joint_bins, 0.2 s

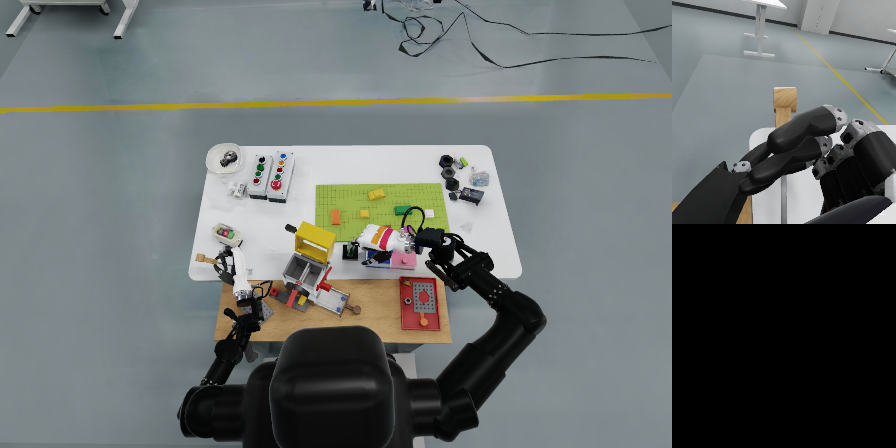R joints 72 -46 3 81 -81 6 33, 390 -90 220, -50 60 -62, 56 77 30, 36, tips -71 109 181, -80 174 201, -69 120 145, -87 120 134, -108 124 126. L joints 2 11 -65 -95 -109 -38 2, 421 365 124, 27 89 -38, 96 -21 19, 15, tips -1 145 169, 5 186 182, 17 143 132, 32 153 122, 53 161 116. Camera 17 -17 1193, 45 -1 -89, -1 -100 0

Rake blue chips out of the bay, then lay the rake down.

121 126 132 134 166 148 119 115 128 128 128 128 128 128 128 128 128 128 128 128 128 128 128 135 129 137 135 165 122 149 2 128 128 128 128 128 128 128 128 128 128 128 128 128 128 128
